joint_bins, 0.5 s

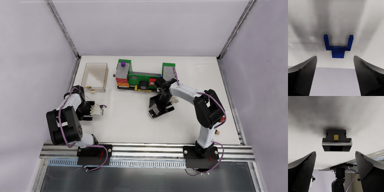R joints 36 107 74 -55 -14 95, 236 -43 57, -12 22 -97, -86 -52 -1, 78. L joints 17 84 44 -48 -4 105, 215 422 32, 2 9 -100, -100 -5 -3, 72. Camera -173 12 956, 50 1 -87, 2 -100 -1

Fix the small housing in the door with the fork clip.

128 128 128 128 128 128 224 128 132 126 133 128 128 206
